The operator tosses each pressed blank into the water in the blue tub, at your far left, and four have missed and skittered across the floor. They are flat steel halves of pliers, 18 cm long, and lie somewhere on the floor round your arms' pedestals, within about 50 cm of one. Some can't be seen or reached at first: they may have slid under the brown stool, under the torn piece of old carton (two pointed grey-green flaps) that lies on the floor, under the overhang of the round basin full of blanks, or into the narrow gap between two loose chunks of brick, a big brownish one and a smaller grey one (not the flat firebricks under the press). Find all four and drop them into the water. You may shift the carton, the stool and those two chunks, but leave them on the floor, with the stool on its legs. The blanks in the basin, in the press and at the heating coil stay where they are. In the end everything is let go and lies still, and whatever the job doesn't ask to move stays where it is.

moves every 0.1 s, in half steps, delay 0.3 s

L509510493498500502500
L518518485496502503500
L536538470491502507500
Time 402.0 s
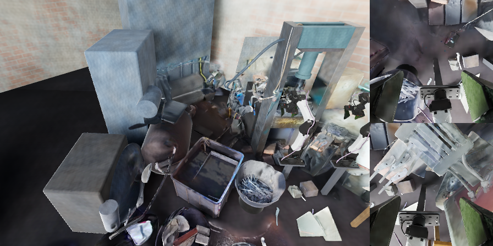C538 R865771610504587548600499494087 L727771620505588546599500490087

L552542457493504509500
L567556439494506513500
L570570430495504517500
L575586422493504519500
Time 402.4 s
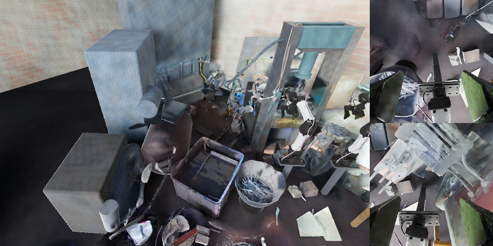C538 R865771610504587548600499494087 L732778617505592538599501485087

L577596421493504519500
L575604422497502519500
L573606422499502518500
L569608421502502516500
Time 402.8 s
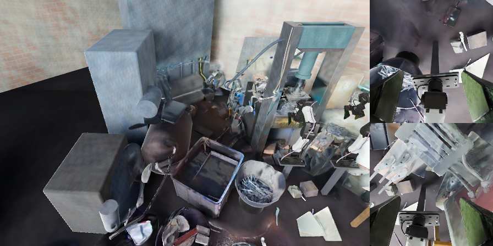C538 R865771610504587548600499494087 L747794602501596528596507473087

L569608421504502514500
L566608417507502509490
L566610415507502507490
L563614411507500507486
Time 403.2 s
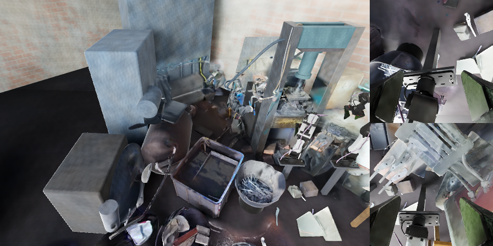C538 R865771610504587548600499494087 L761816584492597522590517459085

L561618408507500507492
L556618402510500500487
L553618399512500496492
L548620393511498492487
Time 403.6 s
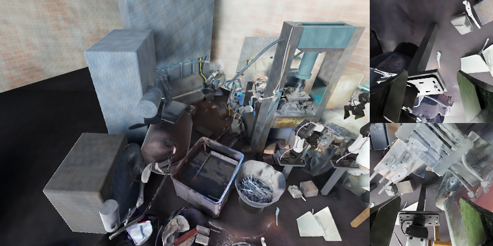C538 R865771610504587548600499494087 L770833569488597522584521450070

L548622391509498491492
L544626392506496489487
L544628390504494487492
L544634394500490488487
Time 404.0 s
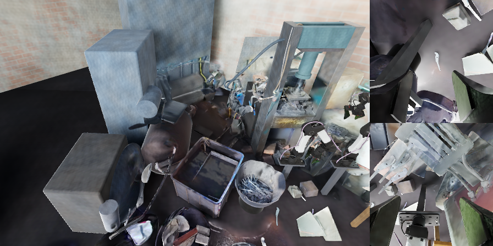C538 R865771610504587548600499494087 L776853550488596526578525443054

L548636393498488488492
L561640397494486485488
L563644399489486483492
L556648406488486486493
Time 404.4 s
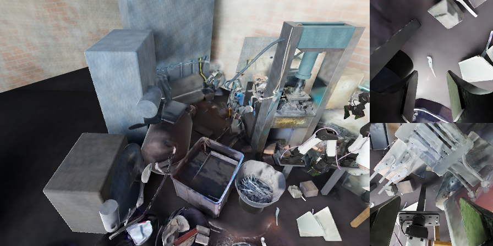C538 R865771610504587548600499494087 L780875534489595529577527441039

L549650409488486488500
L547650412486488488500
L543650412484488486500
L537650415484488486500
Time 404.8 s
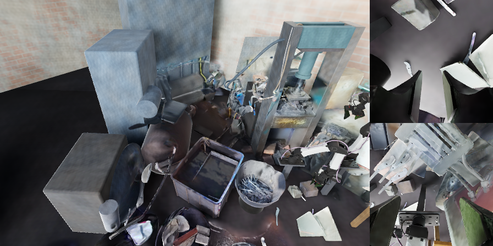C538 R865771610504587548600499494087 L789900520495597524580518443030

L532650418484488486500
L522642432484490490500
L512632446487490492500
L499610470491492497500
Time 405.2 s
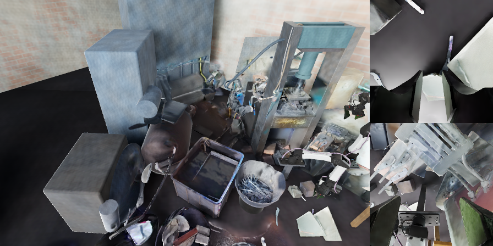C538 R865771610504587548600499494087 L797925506503599516583506445030

L492596485496494501500
L485574496
L482562501
L478538503503498506500
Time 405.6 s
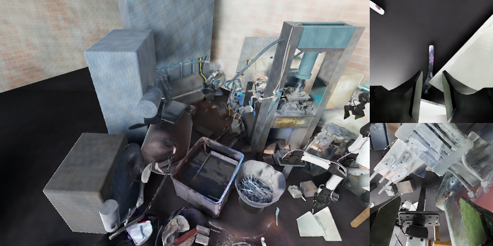C538 R865771610504587548600499494087 L801944499508599510585498447030

L477524506503498508500
L475514508503500508500
L477512508503500508500
L473512508503500508500
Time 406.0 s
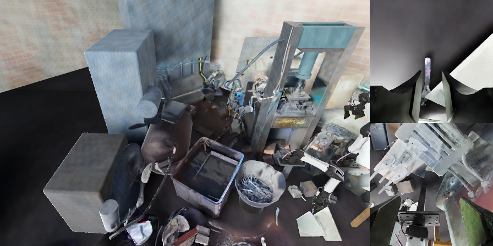C538 R865771610504587548600499494087 L802951498509599509585496448030

L473512508503500508500
L475510508503500508500
L481508507503500506500
L489502506
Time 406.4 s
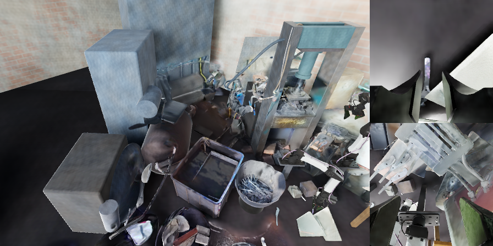C538 R865771610504587548600499494087 L800951498509599509585497448030

L493500505
L495498505
L495498505
L496498503
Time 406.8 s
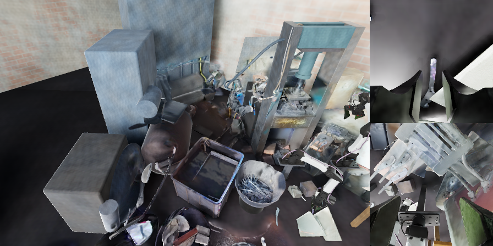C538 R865771610504587548600499494087 L799952499507599509585498448030

hold
hold
hold
hold
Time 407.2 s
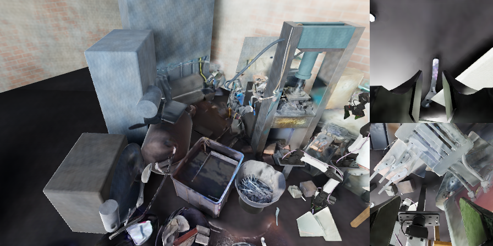C538 R865771610504587548600499494087 L798952499506599510585500448030

L499506492500502500500
L498512486498506500500
L498518486498506500500
L497522492
L492518503
L491518505
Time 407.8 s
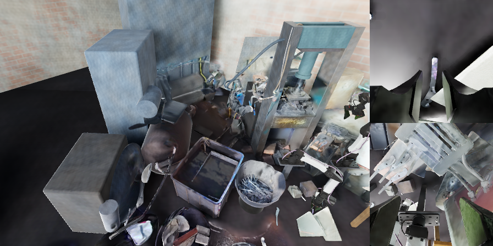C538 R865771610504587548600499494087 L799953497507599508585498447030

L493516505
L498516502
L498516502
L498514502
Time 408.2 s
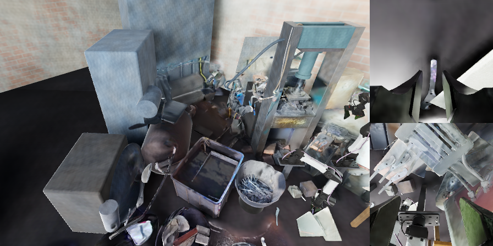C538 R865771610504587548600499494087 L798955497507599509585499447030

L496514503
L494514503
L494514503
L494514503
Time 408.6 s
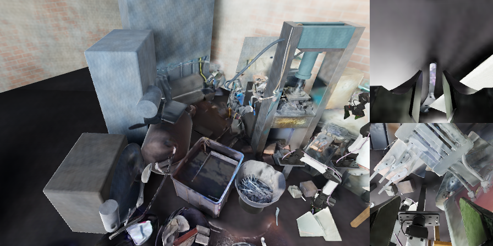C538 R865771610504587548600499494087 L799956497507599509585499447030

L494514503
L495514505
L495514505
L495514505
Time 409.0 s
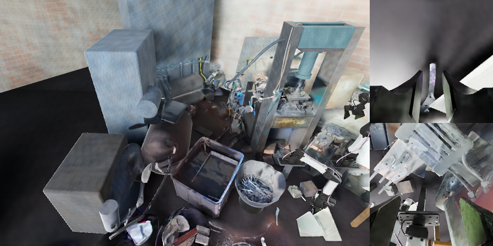C538 R865771610504587548600499494087 L799956497506599509585500447030

L494514503
L496514503
L495514505
L494514503
L494514503
L495514505
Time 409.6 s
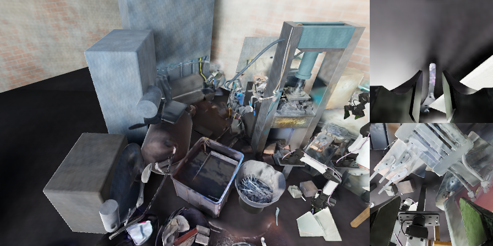C538 R865771610504587548600499494087 L799956497506599509585500447029

L495514505
L494514503
L495512505
L494508503
L494510503498502498471
L494510503498502498471
L493510507500502500485
L493510507500502500490
L493508507500502500490
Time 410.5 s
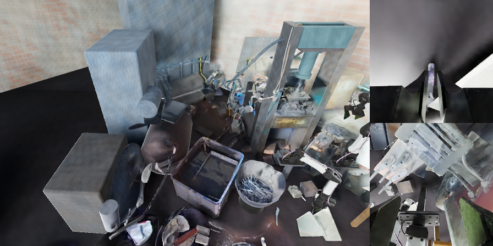C538 R865771610504587548600499494087 L799956497506599509585499447010

L493508507500502500490
L493504507500504500490
L495498507502506502490
L491498509502508502490
L490498514502512502490
L487498518502514502490
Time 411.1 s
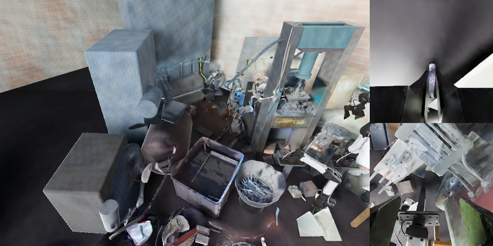C538 R865771610504587548600499494087 L799956497506599509584499446010

L487496518500516502490
L483496523502520502490
L478494528503522504490
L471494535505528505490
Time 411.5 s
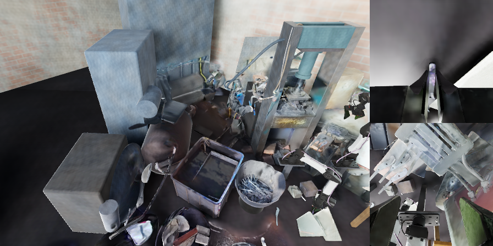C538 R865771610504587548600499494087 L799956497508599507581497442010

L466492542505530507490
L463488550507536507490
L462486555507540507490
L468476556507542505490
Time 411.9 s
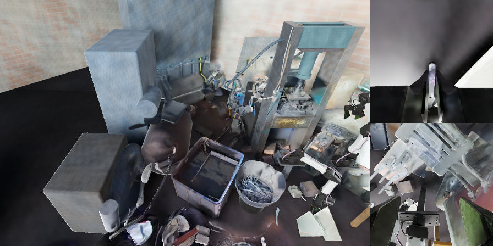C538 R865771610504587548600499494087 L797956498510599505575495434010

L479466548506542501490
L499438533504532497490
L531408507499520492490
L560382497492512489490
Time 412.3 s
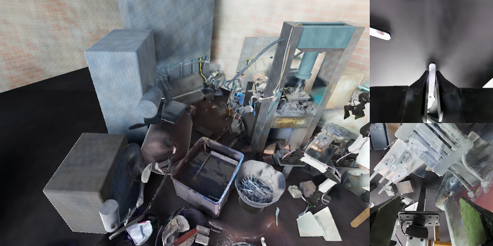C538 R865771610504587548600499494087 L784956510503600508560505420010

L576370496490506487490
L549366527490504500490
L504370562492504515490
L460372583492502528490
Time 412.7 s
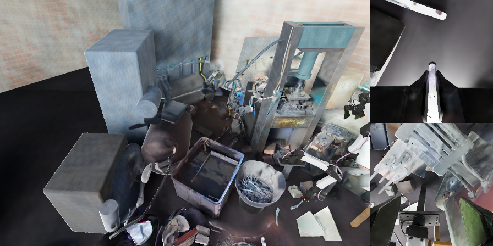C538 R865771610504587548600499494087 L782942515500600510556508417010

L433372591489500534490
L416372582485496537490
L410372573483490537490
L418384555485480533490
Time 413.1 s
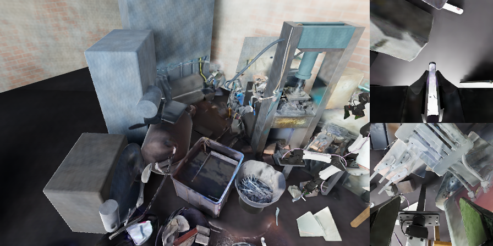C538 R865771610504587548600499494087 L775927528489599508557513419010

L424394544486472528490
L440414534492464524490
L454428527497456519490
L471444521502454516490
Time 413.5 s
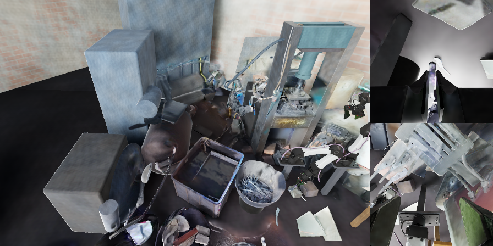C538 R865771610504587548600499494087 L761912540472596500565519426010

L481452519508450513490
L490460516510454511490
L490464514510456511490
L492466511507468509490
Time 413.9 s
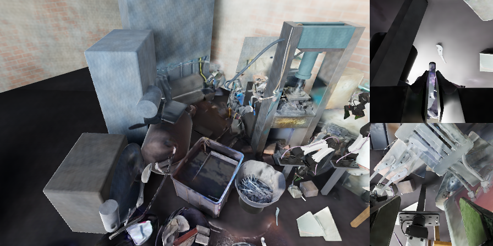C538 R865771610504587548600499494087 L755906544466594493578524443010

L491468507507476509490
L495470505505484507490
L495472505505488507490
L495472505503492506490
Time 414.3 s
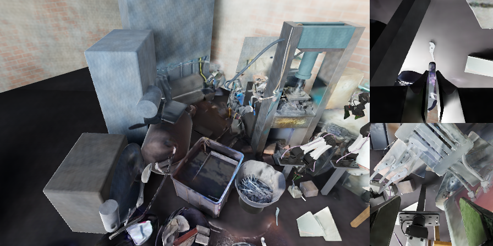C538 R865771610504587548600499494087 L754905546466594490586527457010

L495472505503494506490
L495472505503494506490
L495476505503494506490
L492484503501496506490
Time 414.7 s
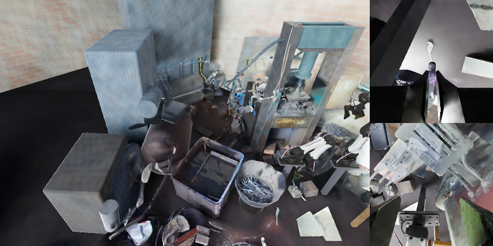C538 R865771610504587548600499494087 L754904546466594490587527460010

L490490502501498506490
L492496499
L496498499
hold
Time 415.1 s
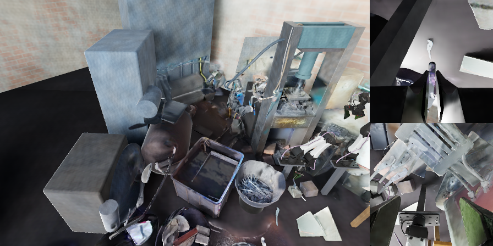C538 R865771610504587548600499494087 L754902546465593490588529462010

hold
L504502499
L504502499
L504502501
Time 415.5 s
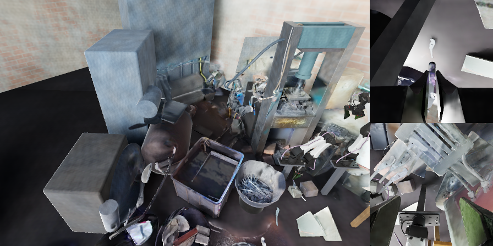C538 R865771610504587548600499494087 L754901546464593490588530463010

L504502501
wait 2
L504500501
L505500503500498498490
L505500503502494500490
L504500510504486501490
L502500514509476503490
L501500522513462504490
L500498528517452505490
L498496537521442507490
L495494543524434508490
